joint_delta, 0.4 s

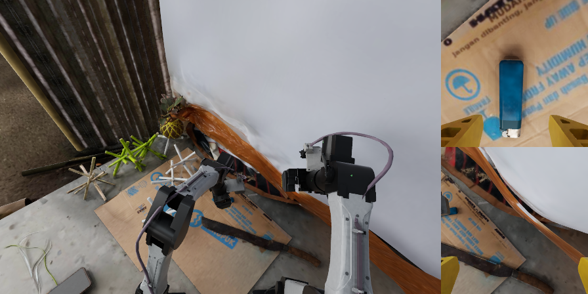R joints -13 77 99 -83 -5 -10, 278 -260 319, 49 -3 -87, -2 -100 2, 94. L joints -29 120 91 -53 12 49, 361 -26 53, 4 -24 -97, -98 -19 1, 51. Camera -57 23 887, 64 -4 -77, -3 -100 3

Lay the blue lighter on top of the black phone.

L494528510520502500499
